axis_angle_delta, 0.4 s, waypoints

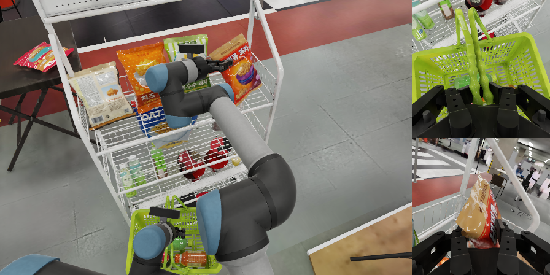R 911 -337 1076, 33 -91 -26, -84 -41 35, 37. L 563 5 701, 41 -23 -88, -50 -86 0, 0. Camera 160 24 1656, 60 -23 -77, -37 -93 -1

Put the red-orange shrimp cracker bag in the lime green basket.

right position: -0.6 0.8 3.0; gripper: 3.6
left position: 0.0 0.0 0.0; gripper: 0.0
